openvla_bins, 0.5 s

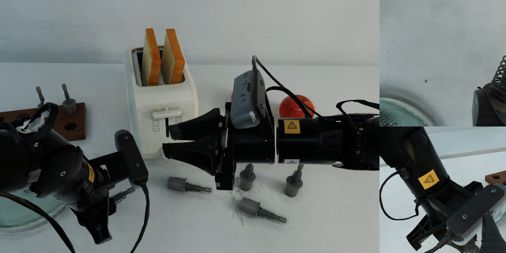R -18 19 423, -97 1 23, 17 -64 75, 29. L -141 125 515, 3 44 90, 42 81 -41, 26. Camera 507, 2 -73 -68

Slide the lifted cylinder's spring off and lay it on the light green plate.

109 134 133 128 121 121 76 128 126 125 165 142 71 0
